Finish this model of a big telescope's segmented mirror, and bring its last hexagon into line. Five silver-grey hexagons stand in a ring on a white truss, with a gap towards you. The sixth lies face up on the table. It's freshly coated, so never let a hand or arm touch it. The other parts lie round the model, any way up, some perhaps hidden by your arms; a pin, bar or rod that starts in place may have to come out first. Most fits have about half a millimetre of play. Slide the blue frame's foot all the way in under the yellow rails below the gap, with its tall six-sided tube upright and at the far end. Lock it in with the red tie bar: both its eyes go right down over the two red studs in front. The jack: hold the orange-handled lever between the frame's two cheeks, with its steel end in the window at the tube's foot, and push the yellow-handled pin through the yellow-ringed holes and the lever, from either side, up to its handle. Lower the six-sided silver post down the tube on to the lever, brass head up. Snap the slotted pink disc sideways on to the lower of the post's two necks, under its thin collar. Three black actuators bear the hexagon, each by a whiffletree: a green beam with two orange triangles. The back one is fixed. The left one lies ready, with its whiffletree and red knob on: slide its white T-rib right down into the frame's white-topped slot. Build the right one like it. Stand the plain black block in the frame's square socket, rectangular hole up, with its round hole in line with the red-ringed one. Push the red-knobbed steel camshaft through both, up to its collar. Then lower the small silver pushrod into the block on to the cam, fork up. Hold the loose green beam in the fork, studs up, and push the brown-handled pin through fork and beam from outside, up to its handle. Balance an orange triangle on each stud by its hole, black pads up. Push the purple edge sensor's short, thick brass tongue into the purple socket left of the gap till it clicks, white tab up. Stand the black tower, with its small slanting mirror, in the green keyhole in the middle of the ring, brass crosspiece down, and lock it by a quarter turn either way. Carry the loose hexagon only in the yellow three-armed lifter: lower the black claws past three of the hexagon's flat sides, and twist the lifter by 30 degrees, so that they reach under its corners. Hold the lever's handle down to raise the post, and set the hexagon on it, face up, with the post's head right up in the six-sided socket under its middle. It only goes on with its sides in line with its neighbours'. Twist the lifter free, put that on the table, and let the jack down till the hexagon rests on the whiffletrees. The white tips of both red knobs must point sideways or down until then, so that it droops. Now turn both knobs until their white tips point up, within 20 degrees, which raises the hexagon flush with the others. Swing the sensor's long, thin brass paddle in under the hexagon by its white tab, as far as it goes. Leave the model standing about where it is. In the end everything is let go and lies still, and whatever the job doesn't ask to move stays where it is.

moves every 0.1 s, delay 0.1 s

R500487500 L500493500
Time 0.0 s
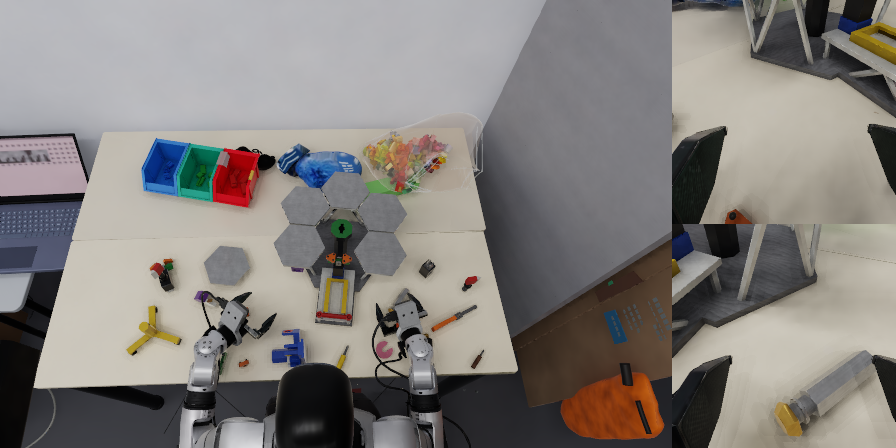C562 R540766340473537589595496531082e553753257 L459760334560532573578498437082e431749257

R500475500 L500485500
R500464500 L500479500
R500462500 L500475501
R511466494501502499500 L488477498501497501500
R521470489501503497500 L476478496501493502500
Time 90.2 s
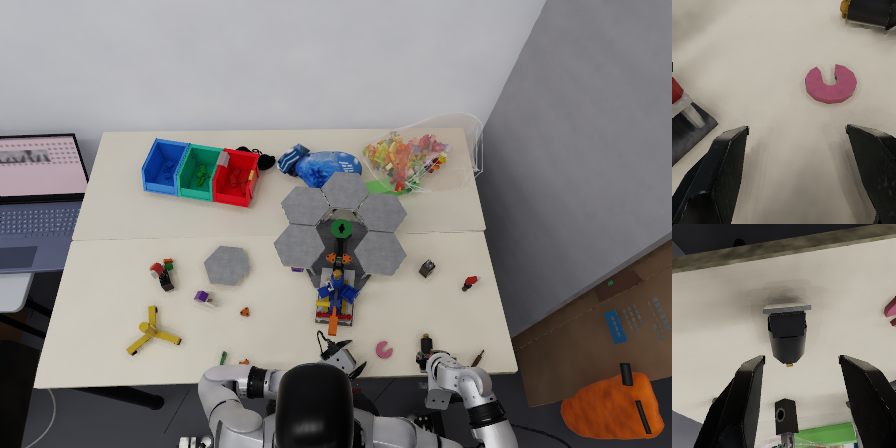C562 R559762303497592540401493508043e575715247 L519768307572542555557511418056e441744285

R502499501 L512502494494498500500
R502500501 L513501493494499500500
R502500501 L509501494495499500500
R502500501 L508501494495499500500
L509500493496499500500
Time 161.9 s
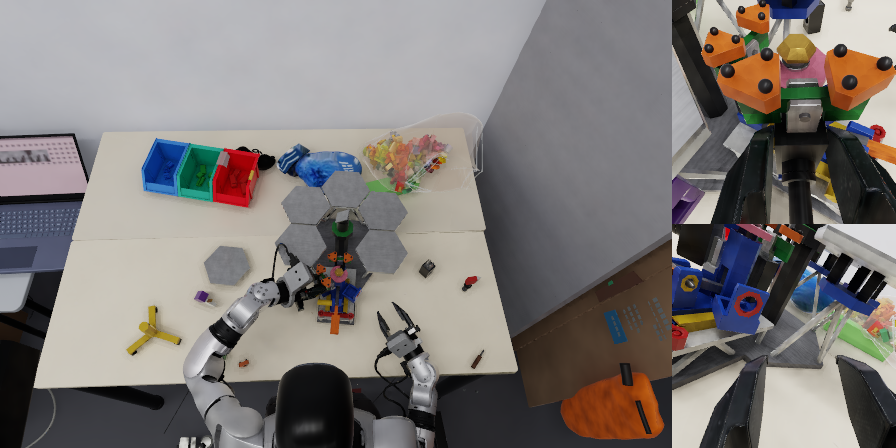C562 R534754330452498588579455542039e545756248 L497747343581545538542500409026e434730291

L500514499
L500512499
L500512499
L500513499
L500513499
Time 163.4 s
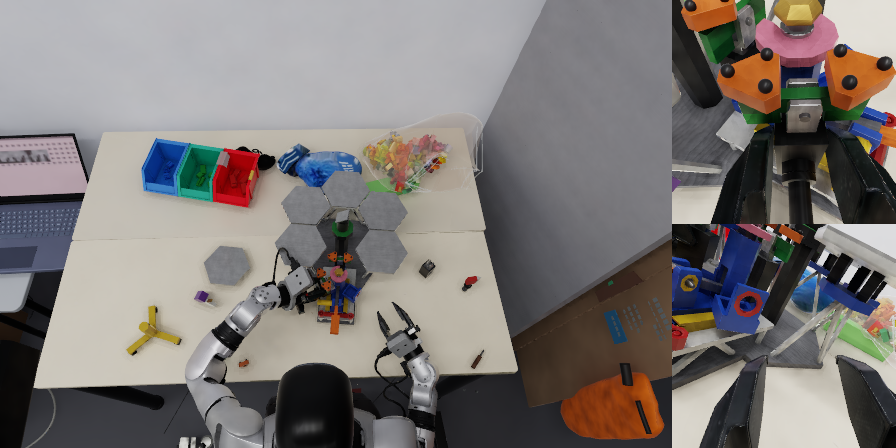C562 R534754330452498588579455542039e545756248 L497752343581545538542500409026e435733290

L500502499
L500502499
L500502499
L500502499
L500502499
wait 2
R507489507503502502500 L500502500500499500514
R515477513505505504500 L500502500500499500510
R521468517507507505500 L500501499500500500507
R516477512505505504500 L500493503503500498500
R516477511505505505500 L500492503503500498500
R518473513506506506500 L500494503
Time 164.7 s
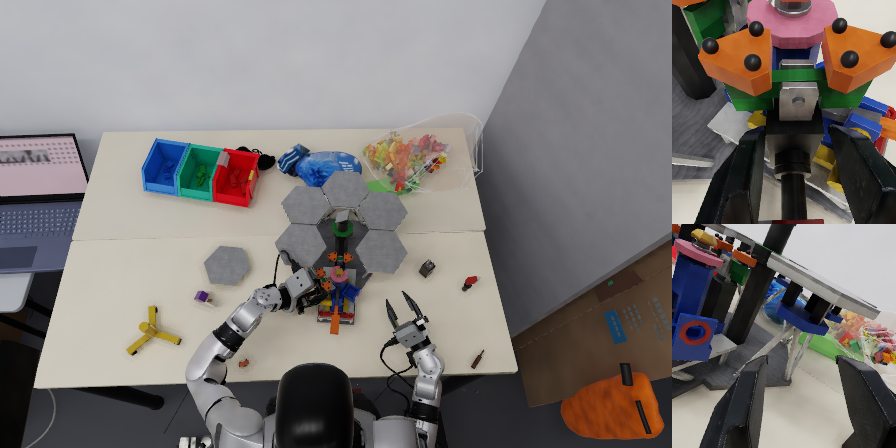C562 R539745335458490590583456534039e547756252 L497754342580547537542499409035e435733290

R522466516507507507500 L499497502
R515476511505505505500 L499497501
R516476510505505506500
R518472511506506508500
R521464514508508510500
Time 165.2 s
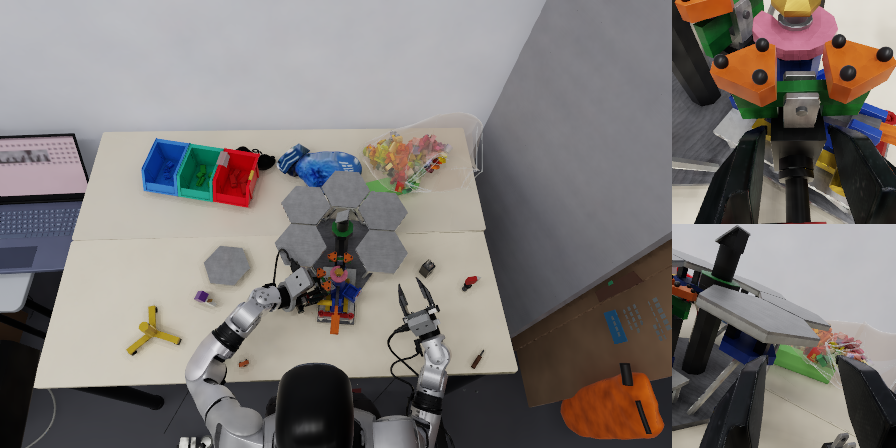C562 R546734341467479592589461524039e548755258 L497753343581545538543500410035e435733290

R516476509505506507500
R516476508505506507500 L497498499
R519471509506506509500 L494497498
R521465511508507511500 L493496497
R524465510507508512500 L493496495
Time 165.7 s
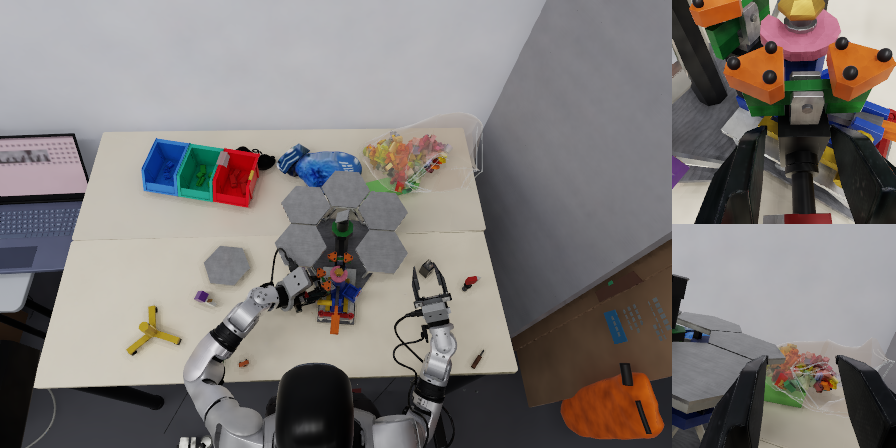C562 R554721346479467592595471511039e549754266 L495752343580545539543502410035e434733289

R526467510506509513500 L492497493
R524473509505508512500 L493497494
R524473509505508514500 L492497494
R527473510504509516500 L491496493
R521479508503507512500 L492498494
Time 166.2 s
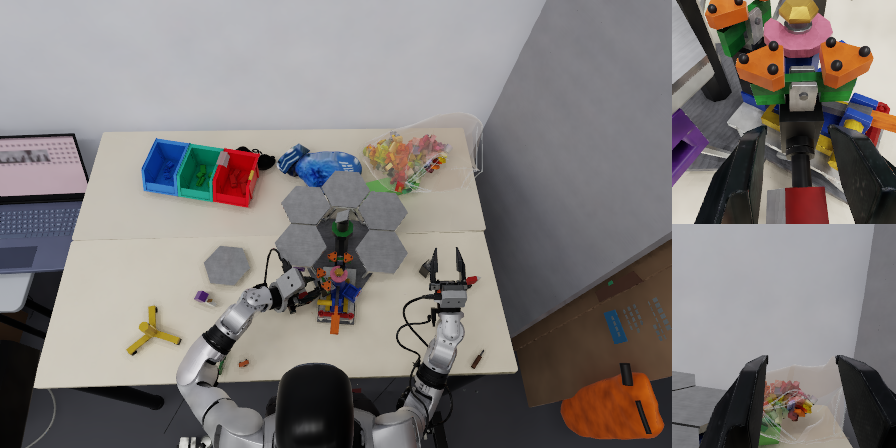C562 R564708350499456590599490497039e549751275 L492749342580545539543502410035e431732287

R523484508501507514500 L497498482503497496488
R526484510501508516500 L499498471508494492488
R529485512501509520500 L501494465511493489493
R529491513499509520500 L504489468512493488500
R526502515496509521500 L503491475509493489500
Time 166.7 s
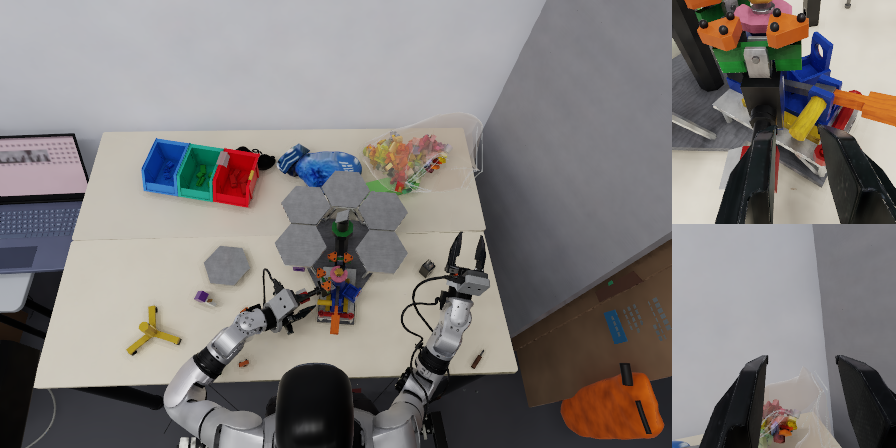C562 R576700354522456587597515483039e548746284 L490750332580536548550505413023e425735277

R523508517493508520500 L502493479507493491500
R518517518490508519500 L500495488505496495500
R512524520488507518500 L500498494502499498500
R506531520486507516500
R501537520484506514500 L500504498
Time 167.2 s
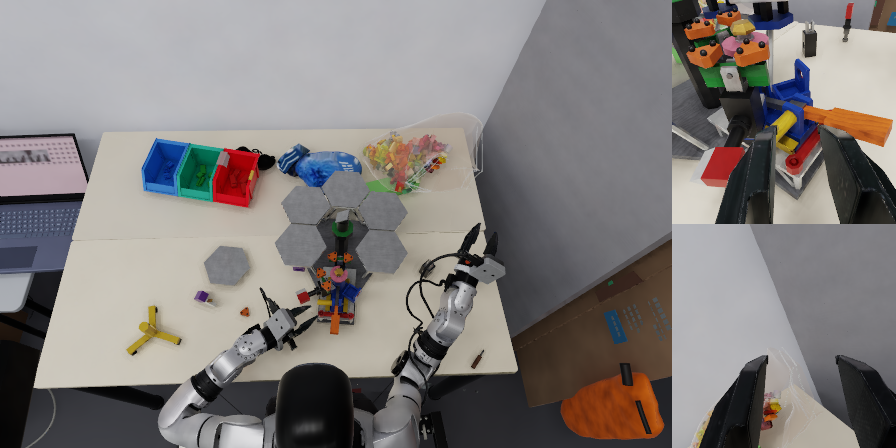C562 R586706360545478587585540466039e546741291 L491746325580523556556507417023e424738268

R497525514489504508500 L500504498
R494524512489503505500 L500504498
R491527512488504505500 L500504498
R490524512488503505500 L500504498
R485526511488502503500 L500503499
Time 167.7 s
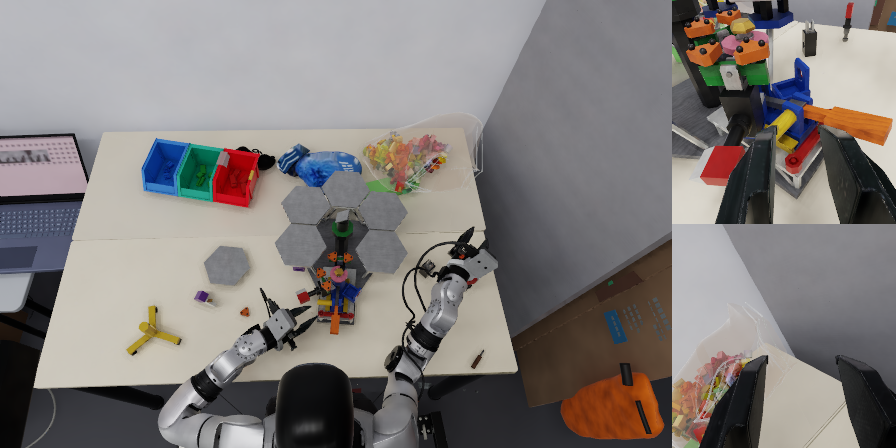C562 R586721365554503584575543450039e542740294 L491747325580523556556507417023e424738268

R484528509487502502500
R483527509487502502500
R482529507486502501500
R480529506486501500500
R478529505486501499500
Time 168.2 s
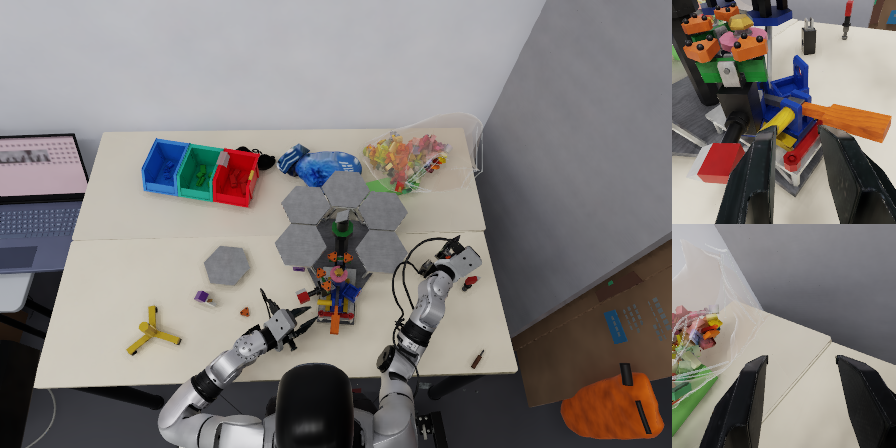C562 R582737366558523578569536438039e538741294 L491747325580524555556506417023e424738268

R479530502486501498500
R477530500486501497500
R478528499487501497500
R476527499487500496500
R476526498487499496500
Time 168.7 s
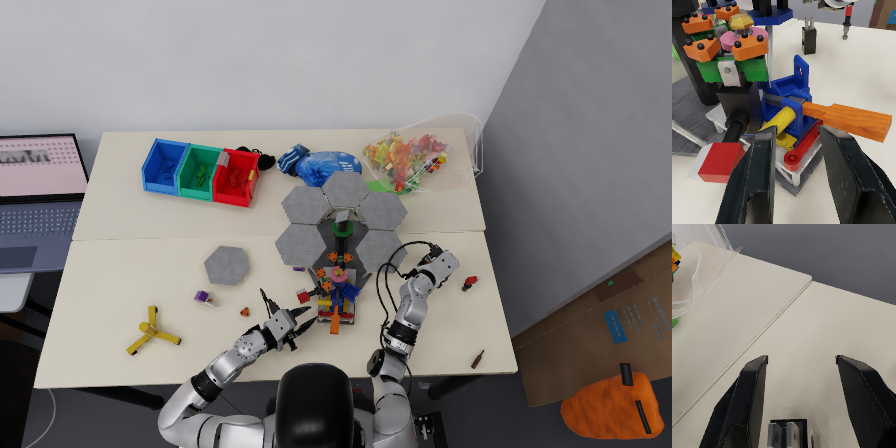C562 R574754364561541568566522428039e533744293 L491747325580524556556506417023e424738268

R480518499491499496500
R483513499493498497500
R481517498492497498500
R479522496490496498500
R478527494488496499500
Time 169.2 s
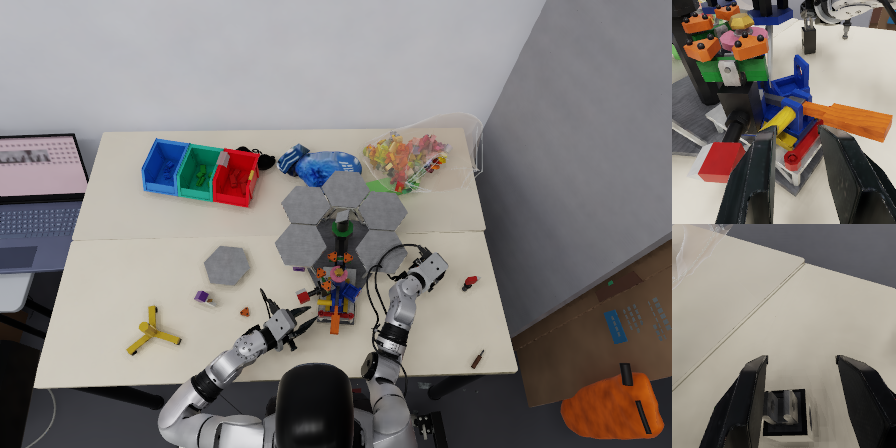C562 R571757363565541564565515425039e530745292 L491747325580524556556506417023e424738268

R478531493487496500500
R478534492486496500500
R479536491485495501500
R480536491485495502500
R481537490484496502500
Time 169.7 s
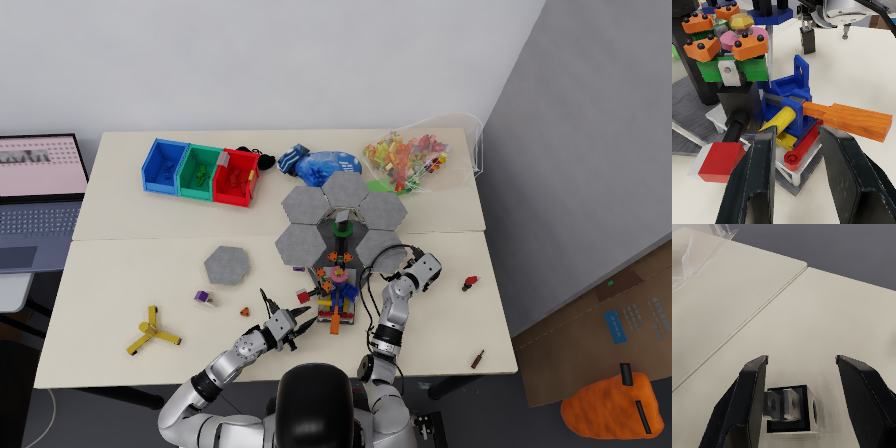C562 R568757363567537565565513425040e528746291 L491747325580524556556506417023e424738268

R482539489484496502500
R482541488483496502500
R483543486482497502500
R485543485482497502500
R488542484482498502500
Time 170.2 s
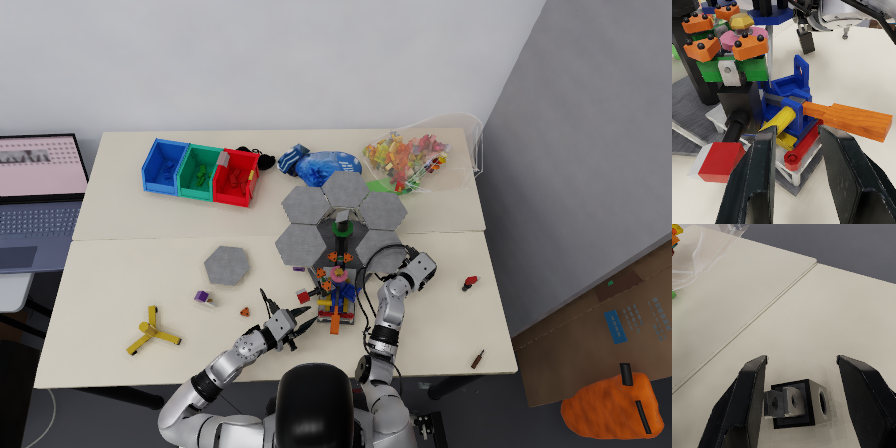C562 R565757363566537566566514426040e527746291 L491747325580524556556506417023e424738268

R488542484481497502500
R488542484481497502500
R488542485482497502500
R488542485482497503500
R488542485481497503500
R488542484481497503500
R488542484482497502500
R489538486483497502500
R491534488485498502500
R492531489487498502500
R493527490489498502500
R494523491490498502500
R496520493491499501500
R496517495493499501500
R497515495494499501500
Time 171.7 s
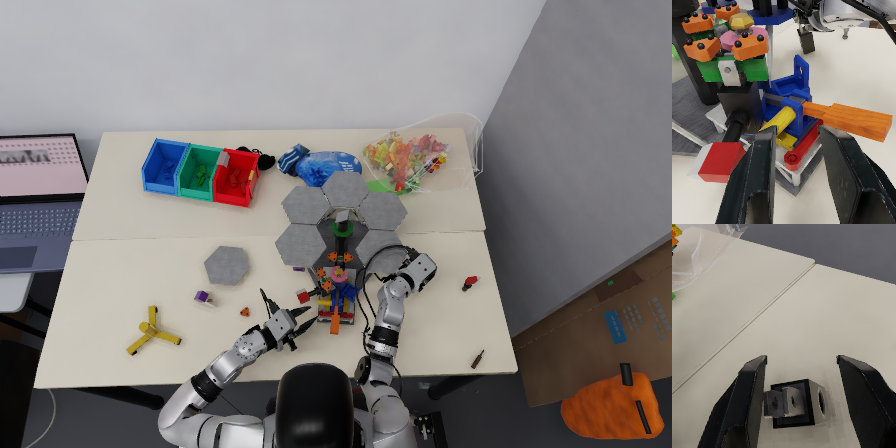C562 R565757363566536566566514426040e526746291 L491747325580524556556506417023e424738268

R498512496495499501500
R498509498496499501500
R498509499496499500500
R498509499496498500500
R498509500496498500500
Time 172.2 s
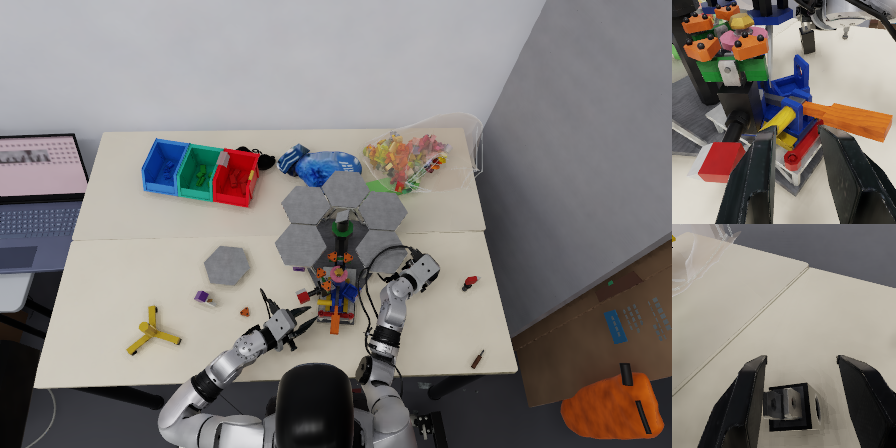C562 R568757362567536565564515425040e527746290 L491747325580524556556506417023e424738268

R498508500496498500500
R497508501496497500500
R496507502496497500500
R496507502496497500500
R496506503497497500500
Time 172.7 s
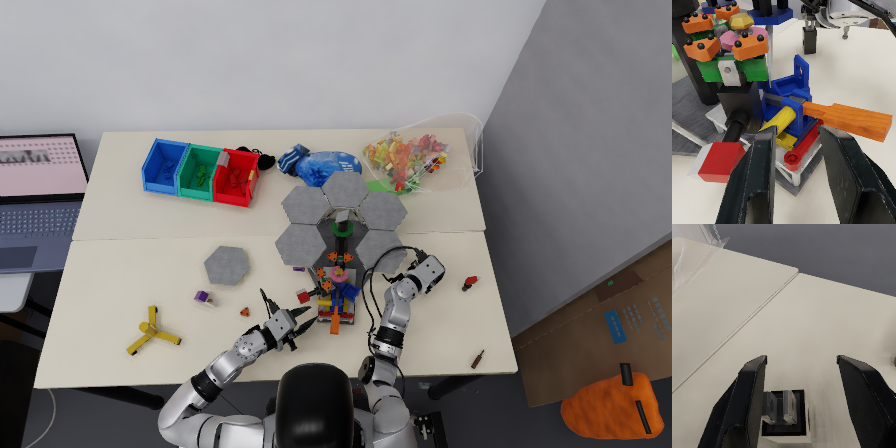C562 R571757361569535563563515423040e529746290 L491747325580524556556506417023e424738268

R495505504497496500500
R496504503498496500500
R495503503497497500500
R495502502497497500500
R496501502497497500500
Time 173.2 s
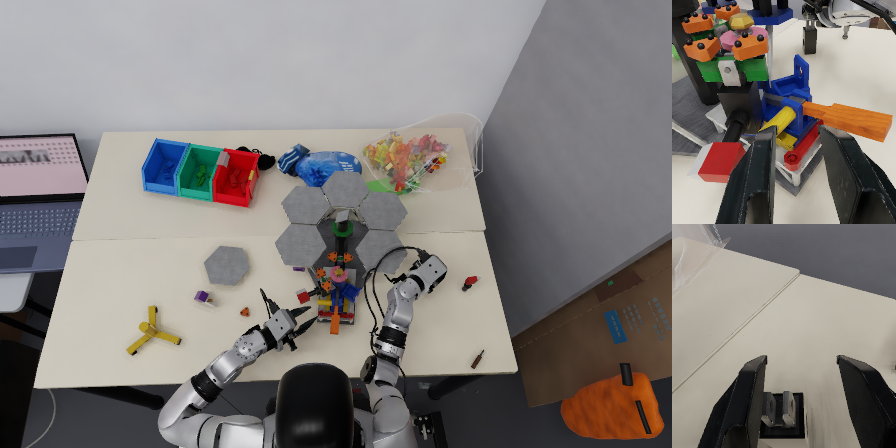C562 R572757362568535564564515425040e530746290 L491747325580524556556506417023e424738268

R496499502498497500500
R496498502498498500500
R496497502
R495498503
R494498504
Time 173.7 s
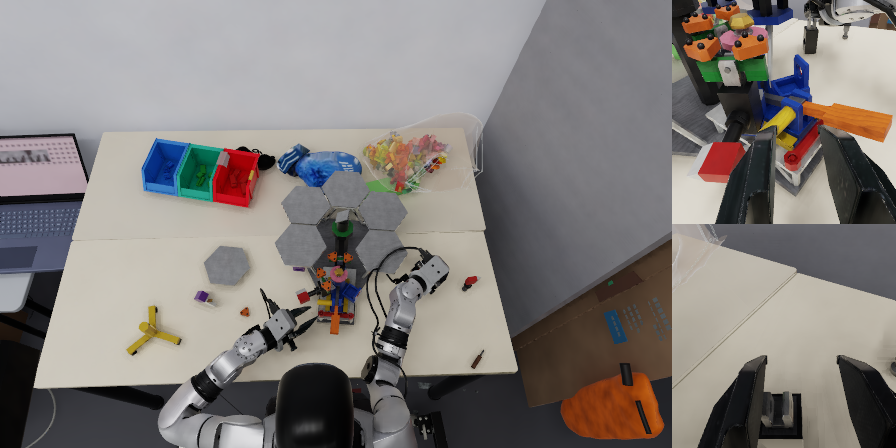C562 R573757361567537564564514424040e530746291 L491747325580524556556506417023e424738268

R494498504
R494498504
R494498504
R494498504
R495498503
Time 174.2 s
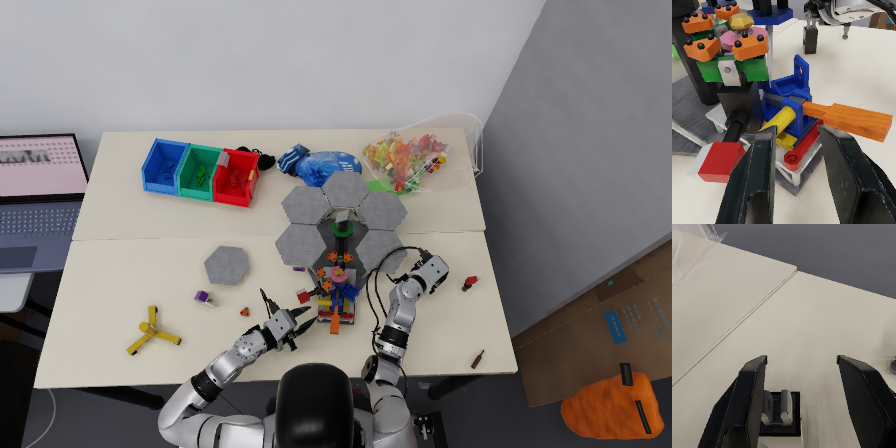C562 R573757361567538564564514425040e530746291 L491747325580524556556506417023e424738268

R497497503
R498497502
R498498502
R499498501
hold
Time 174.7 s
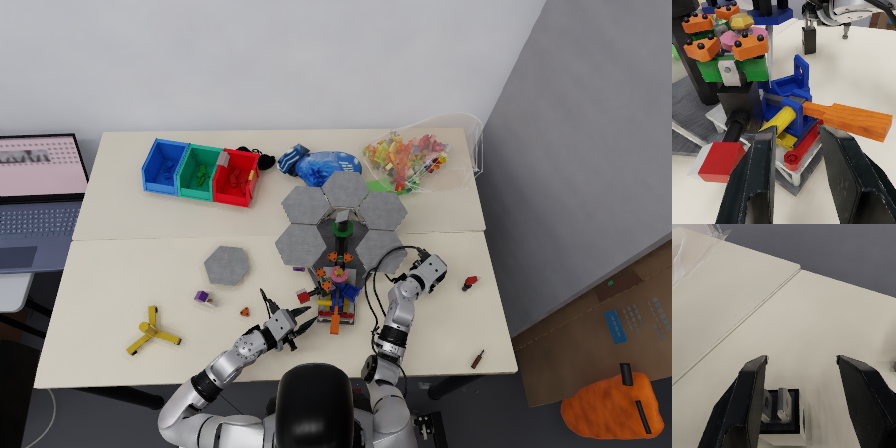C562 R572757362567538564565513425040e530746291 L491747325580524556556506417023e424738268

hold
hold
R501499500501500500527
R501499500501500500527
R501498500500500499515
R502498500
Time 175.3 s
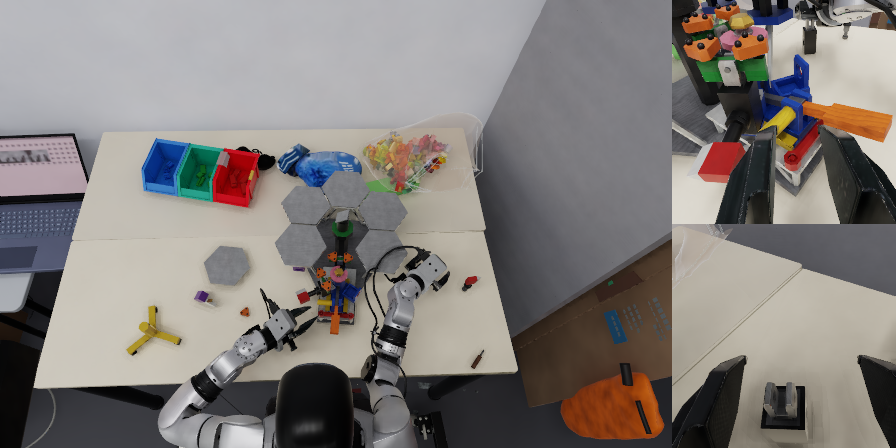C562 R571757362566538565565513425066e530746291 L491747325580524556556506417023e424738268

R502499500
hold
hold
R499503500
R498506501499501500500
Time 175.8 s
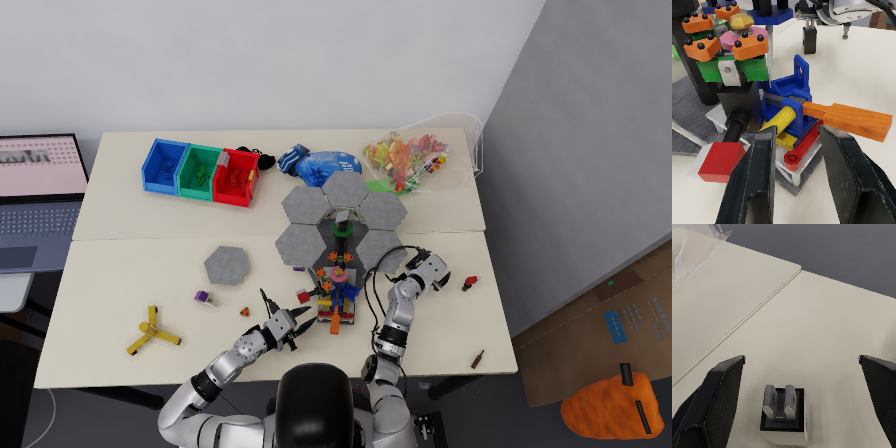C562 R572757362566538565565513425066e530746291 L491747325580524556556506417023e424738268

R498507501498501500500
R497509501497500500500
R497508501497501499500
R497507501
R497507501498501499500
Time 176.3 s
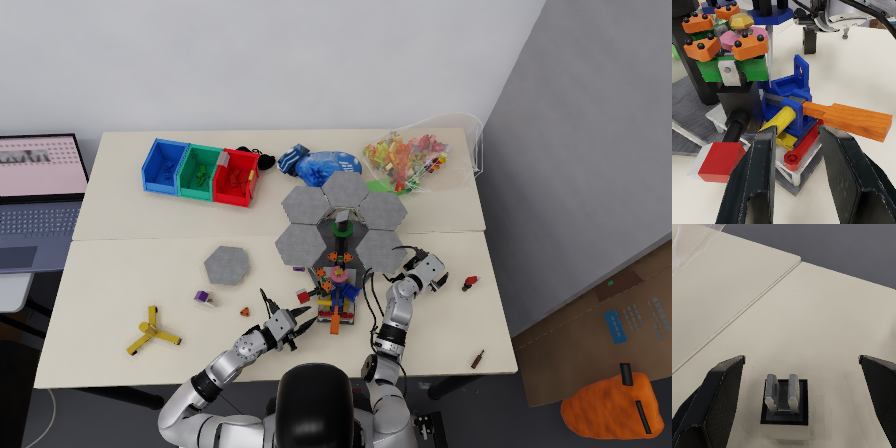C562 R571760362567539563565510424066e530745291 L491747325580524556556506417023e424738268

R496507502498500500500
R496507502
R496507502498500499500
R497508501
R497507501498500499500
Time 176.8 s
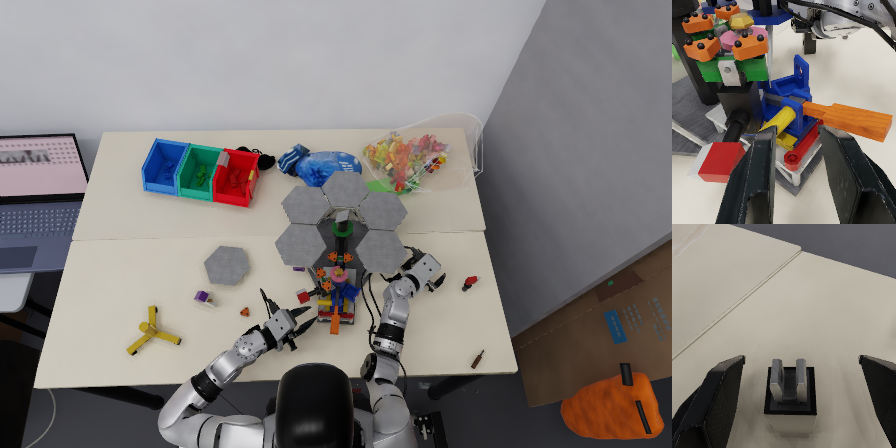C562 R570763363568540561564508424066e530745292 L491747325580524556556506417023e424738268

R497507501498500499500
R496508501497500499500
R497507501
R497506501498501499500
R497506501
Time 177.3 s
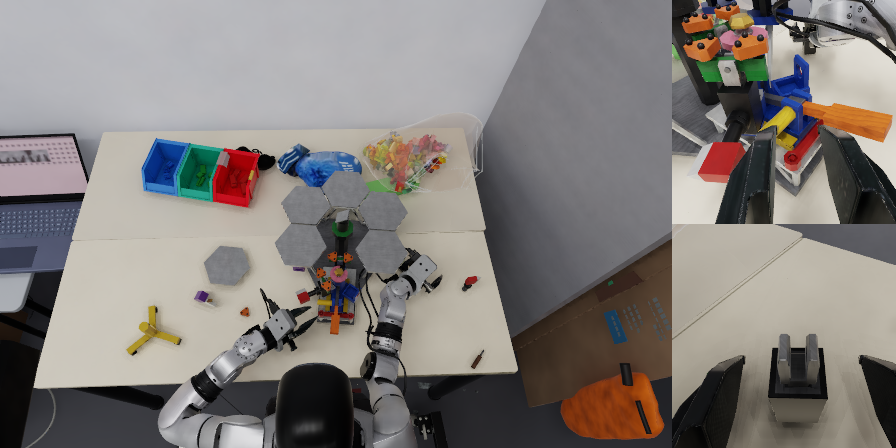C562 R569767363568542560564505423066e529744292 L491747325580524556556506417023e424738268

R498506501
R498507501498501499500
R498507501
R499507501
R499507500498501499500
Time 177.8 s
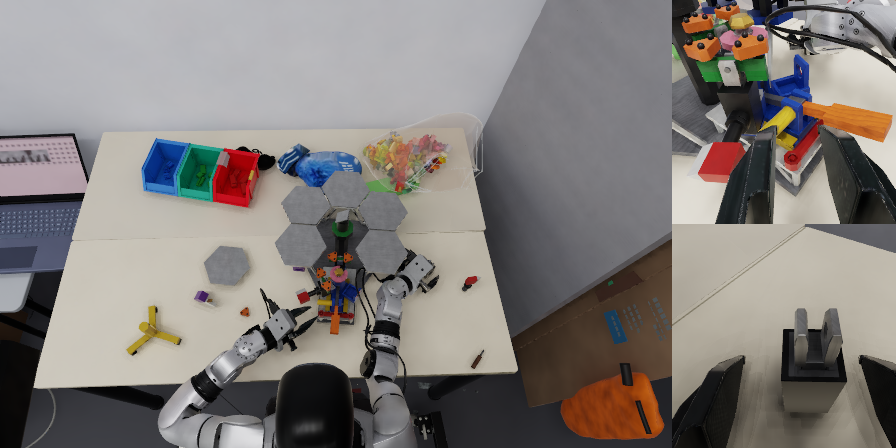C562 R567770363569542559564502423066e529743293 L491747325580524556556506417023e424738268

R499507500
R499507500
R500504500
hold
R501500500499501500460
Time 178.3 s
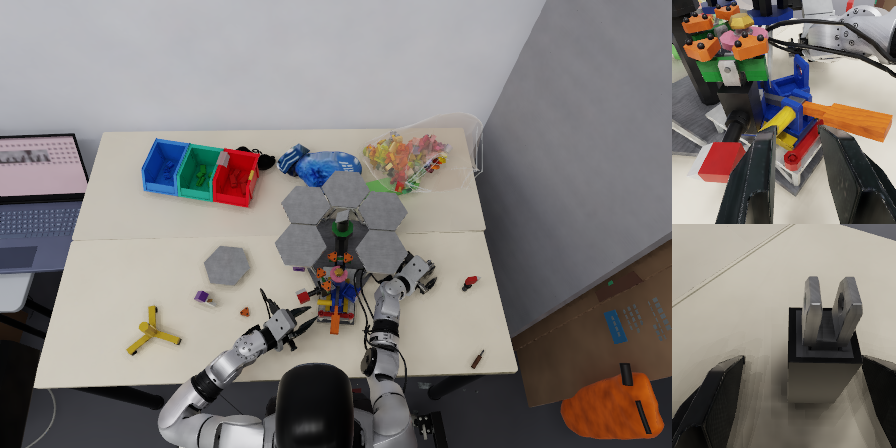C562 R566772364570543558563501423066e530742294 L491747325580524556556506417023e424738268

R501499500499501500460
R501500500499500500460
R501500500500500500467
R500500500500500500476
R500500499500500500476
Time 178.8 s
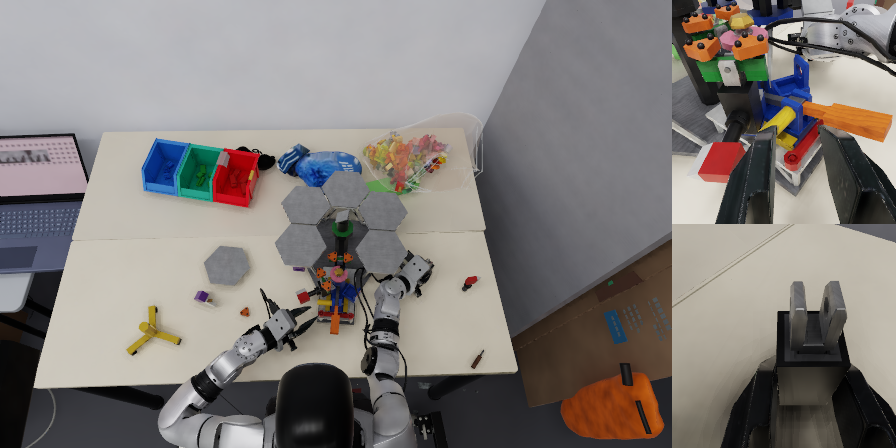C562 R567772364570543557563500422026e530742295 L491747325580524556556506417023e424738268

R500500500500500500476
hold
hold
hold
hold
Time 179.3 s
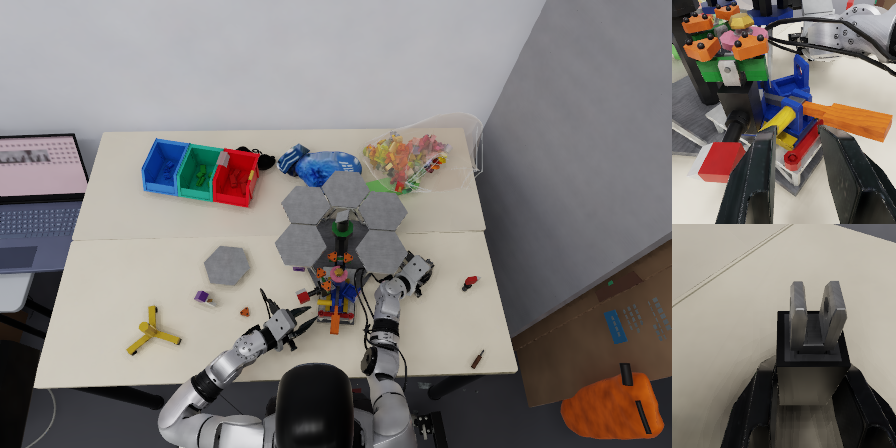C562 R567772364570543557563500422026e530743294 L491747325580524556556506417023e424738268

R500497495500494500490
R500493490500489500490
R495492481499484500490
R490488478500482500490
R484488474501481500490
R481487472503481500490
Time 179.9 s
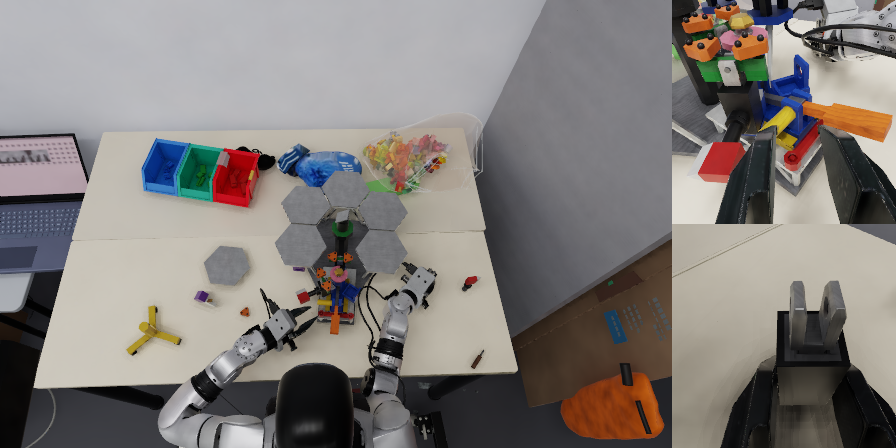C562 R567771355560544567575498434026e530752283 L491747325580524556556506417023e424738268

R477490471502482501490
R476490471503483501490
R475494470502483502490
R477497471502484502490
R482497481502488502490
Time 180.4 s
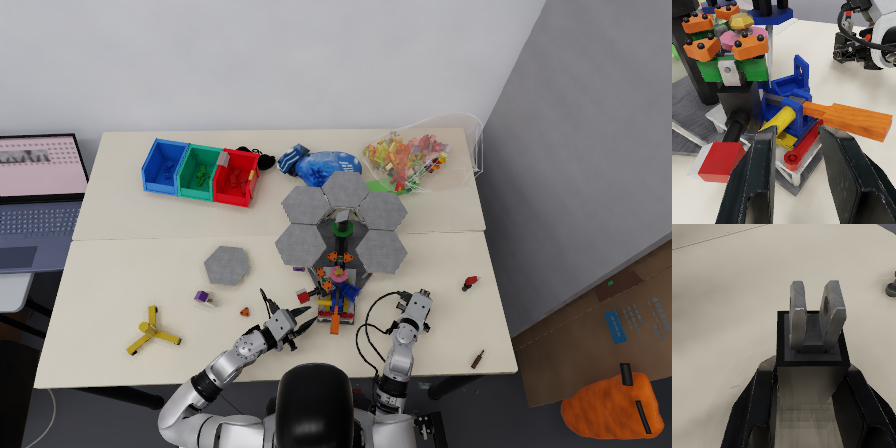C562 R560769341542544579589498454026e531758266 L491747325580524556556506417023e424738268

R485498485501489501490
R488500485501489501490
R490503483500490501490
R491502486500492502490
R492501490501493501490
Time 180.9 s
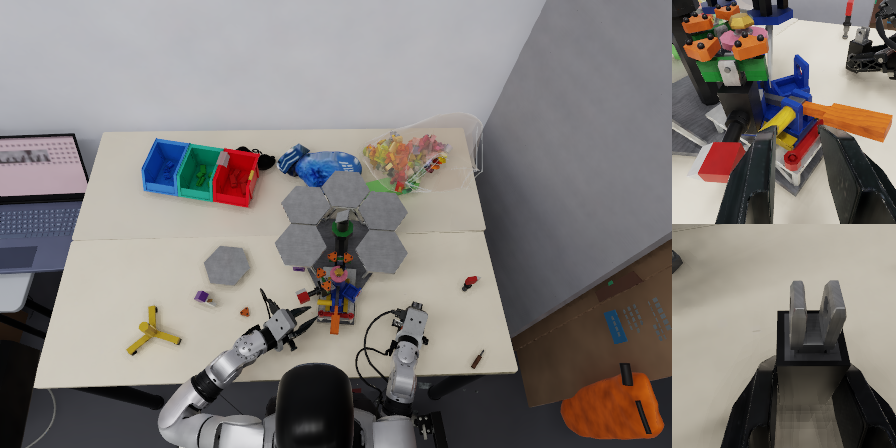C562 R555769334529543585595499469026e534759255 L491747325580524556556506417023e424738268

R494503490501494501490
R495505490500495501490
R496504491500496501490
R497504494
R499504495
